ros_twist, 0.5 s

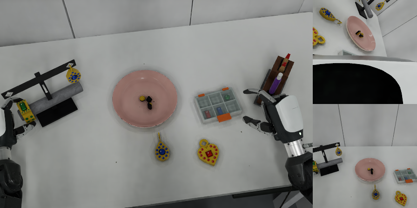R 438 -253 138, 40 86 -31, 68 -5 74, 67, tips -63 109 176, -56 198 166, -41 122 106, -58 127 97, -85 124 93. L 550 373 55, 56 -47 -69, 83 34 44, 63, tips -4 110 189, -5 194 181, 5 124 115, 23 129 113, 45 130 116. Camera -3 63 1093, 45 -7 -89, -14 -99 0

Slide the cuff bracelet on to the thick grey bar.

right_twist: {linear: {x: 0.000, y: 0.000, z: 0.000}, angular: {x: 0.00, y: 0.00, z: 0.00}}
right_gripper: {position: 0.072}
right_thumb: {thumb_x: 0.000, thumb_y: 0.000, thumb_z: 0.000}
right_index: {index_x: 0.000, index_y: 0.002, index_z: 0.000}
right_middle: {middle_x: 0.000, middle_y: 0.000, middle_z: 0.000}
right_ring: {ring_x: 0.000, ring_y: 0.000, ring_z: 0.000}
right_little: {little_x: 0.000, little_y: 0.000, little_z: 0.000}
left_twist: {linear: {x: 0.001, y: 0.000, z: -0.004}, angular: {x: 0.00, y: 0.00, z: 0.00}}
left_gripper: {position: 0.067}
left_thumb: {thumb_x: 0.000, thumb_y: 0.000, thumb_z: 0.000}
left_index: {index_x: 0.000, index_y: 0.000, index_z: 0.000}
left_middle: {middle_x: 0.000, middle_y: 0.000, middle_z: 0.000}
left_ring: {ring_x: 0.000, ring_y: 0.000, ring_z: 0.000}
left_little: {little_x: 0.000, little_y: 0.000, little_z: 0.000}
